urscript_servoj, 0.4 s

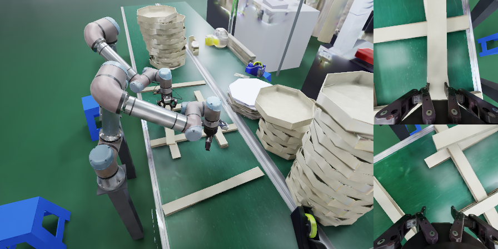R joints 75 -75 101 -116 -89 16, 577 -322 131, 0 1 -100, 51 86 1, 73. L joints 46 -85 120 -125 -90 -124, 419 85 92, 0 1 -100, -99 16 0, 41. Camera 246 -1043 1047, 19 69 -69, 96 -27 -1
servoj([1.3061, -1.3046, 1.7676, -2.0227, -1.5579, 0.2800]) # right
rq_move(43) # right
servoj([0.7951, -1.4800, 2.1004, -2.1822, -1.5700, -2.1728]) # left
rq_move(136) # left

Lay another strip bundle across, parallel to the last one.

servoj([0.9883, -1.3949, 1.8475, -2.0102, -1.5769, -0.5192]) # right
rq_move(42) # right
servoj([0.6827, -1.3799, 2.1244, -2.3035, -1.5660, -2.4496]) # left
rq_move(252) # left
